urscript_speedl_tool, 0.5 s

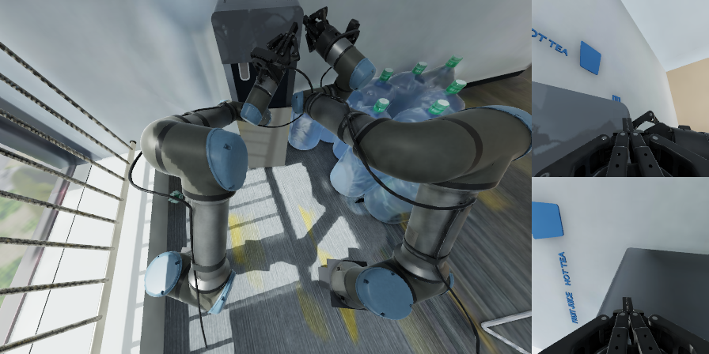R 132 210 754, -51 -21 84, -2 97 24, 0. L 84 203 658, 50 -56 66, 80 0 -60, 1. Camera 1061, -3 87 48, 100 4 0

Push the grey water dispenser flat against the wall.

speedl(in_tool([-0.007, 0.001, 0.004, 0.00, 0.00, 0.00]), a=5) # right
rq_move(255) # right
speedl(in_tool([-0.005, -0.005, 0.004, 0.00, 0.00, 0.00]), a=5) # left
rq_move(255) # left
